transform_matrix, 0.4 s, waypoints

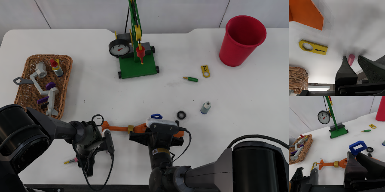R 230 -46 143, 86 10 -51, -5 -96 -27, 18. L 146 207 16, -9 32 -94, -96 -29 0, 37. Camera -8 -24 853, 43 1 -90, -1 -100 -2
right matrix: 0.513 -0.051 0.857 0.230 -0.255 -0.962 0.095 -0.046 0.819 -0.268 -0.507 0.143; gripper: 0.018
left matrix: 0.271 -0.958 -0.094 0.146 -0.902 -0.287 0.323 0.207 -0.337 -0.003 -0.942 0.016; gripper: 0.037

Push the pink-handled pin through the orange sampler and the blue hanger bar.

right matrix: 0.467 -0.084 0.880 0.227 -0.265 -0.963 0.049 -0.042 0.844 -0.257 -0.472 0.137; gripper: 0.000
left matrix: 0.268 -0.959 -0.095 0.145 -0.903 -0.284 0.322 0.207 -0.336 0.000 -0.942 0.016; gripper: 0.036
